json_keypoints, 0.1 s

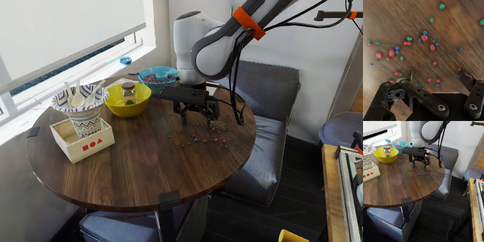R 547 -11 5, -10 -1 -99, 99 -5 -10, 88. Camera 328 583 465, 35 -75 -57, -91 -42 -1
{"arm": {"points": [558.8, -9.5, 124.5, 492.9, -7.9, 10.6, 600.2, -13.6, -0.3]}}

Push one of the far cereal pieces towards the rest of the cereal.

{"arm": {"points": [512.4, -3.7, 121.0, 445.4, 3.0, 7.9, 552.1, -8.5, -4.4]}}
